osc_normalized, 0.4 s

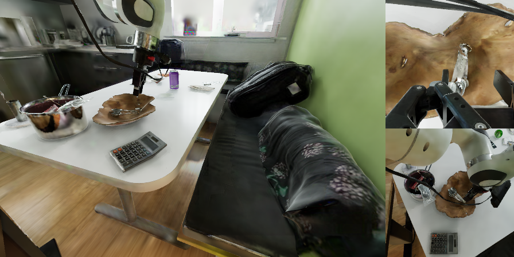R 599 73 113, -29 9 -95, -69 -71 14, 60. Camera 262 -508 314, 67 55 -50, 65 -76 3

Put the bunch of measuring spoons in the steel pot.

[0.001, 0.002, 0.001, 0.000, 0.000, 0.000, -0.35]
